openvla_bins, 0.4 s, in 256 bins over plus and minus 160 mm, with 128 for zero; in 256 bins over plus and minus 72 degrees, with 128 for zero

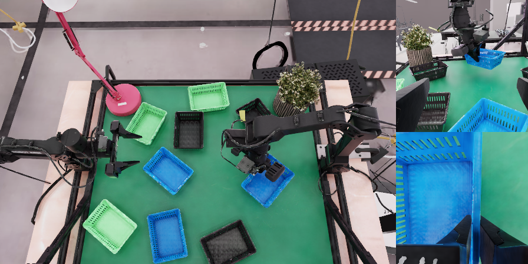R 197 136 982, 5 67 74, -70 -50 51, 3. L -195 56 916, 100 0 -2, -1 94 -35, 79. Camera 1049, -3 -40 -92

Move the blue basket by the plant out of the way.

189 159 125 126 106 75 0 128 128 128 128 128 128 255
